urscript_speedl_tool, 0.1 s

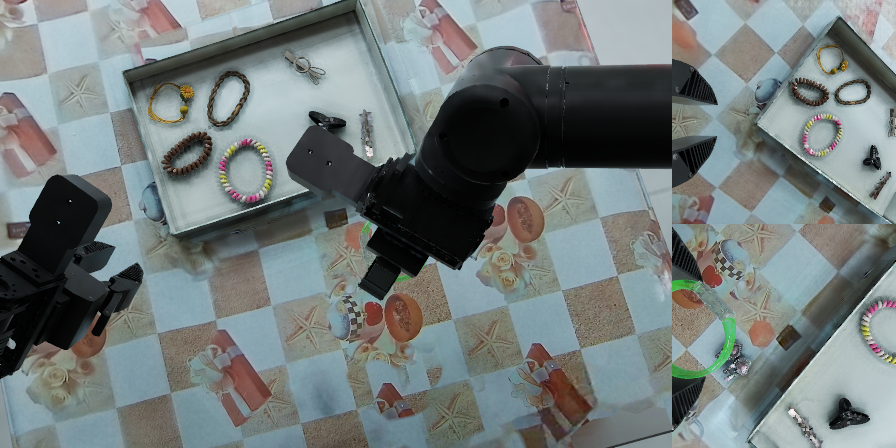R 63 941 182, -6 100 4, 51 0 86, 74. L -222 904 153, 23 90 36, 83 1 -56, 27. Camera 1018, 0 98 21, 100 0 0

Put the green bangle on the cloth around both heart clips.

speedl(in_tool([0.046, 0.086, 0.003, -0.07, 0.01, 0.74]), a=5) # right
rq_move(84) # right
speedl(in_tool([0.000, 0.000, 0.000, 0.00, 0.00, 0.00]), a=5) # left
rq_move(180) # left
